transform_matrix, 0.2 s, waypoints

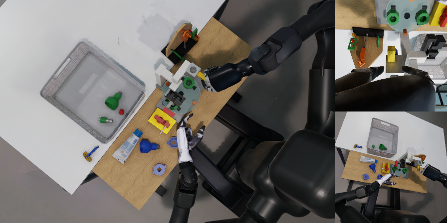R 385 -126 293, 50 1 -86, -1 100 1, 30, tips -30 95 160, -34 144 176, -32 94 110, -52 98 108, -68 101 103. L 311 0 109, -24 -97 -8, 97 -23 -11, 56, tips -7 103 161, -6 180 165, 9 105 109, 27 109 111, 48 115 108. Camera 356 140 1351, 6 -8 -99, -81 -59 0
right matrix: -0.864 -0.007 0.504 0.385 -0.003 1.000 0.009 -0.126 -0.504 0.006 -0.864 0.293; gripper: 0.030; thumb: -0.030 0.095 0.160; index: -0.034 0.144 0.176; middle: -0.032 0.094 0.110; ring: -0.052 0.098 0.108; little: -0.068 0.101 0.103
left matrix: -0.086 0.966 -0.244 0.311 0.108 -0.234 -0.966 0.000 -0.990 -0.109 -0.085 0.109; gripper: 0.056; thumb: -0.007 0.103 0.161; index: -0.006 0.180 0.165; middle: 0.009 0.105 0.109; ring: 0.027 0.109 0.111; little: 0.048 0.115 0.108

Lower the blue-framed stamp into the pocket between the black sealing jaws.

right matrix: -0.862 -0.007 0.506 0.385 -0.002 1.000 0.010 -0.126 -0.506 0.007 -0.862 0.295; gripper: 0.037; thumb: -0.030 0.096 0.160
left matrix: -0.055 0.963 -0.262 0.304 0.220 -0.244 -0.944 0.024 -0.974 -0.110 -0.198 0.101; gripper: 0.061; index: -0.006 0.179 0.166
